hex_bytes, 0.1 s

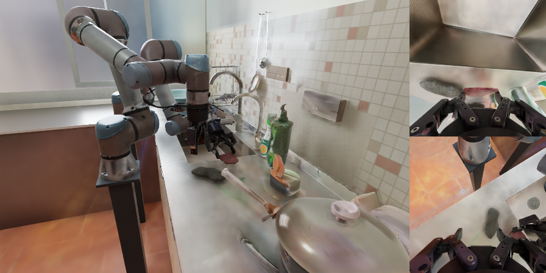R -24 345 710, 0 100 0, 28 0 96, 87. L 98 451 865, 37 62 -69, 90 -5 44, 78. Camera 701, 0 38 92, 100 0 0

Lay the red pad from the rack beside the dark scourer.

8008008008008008000027FD8047FD800800800923
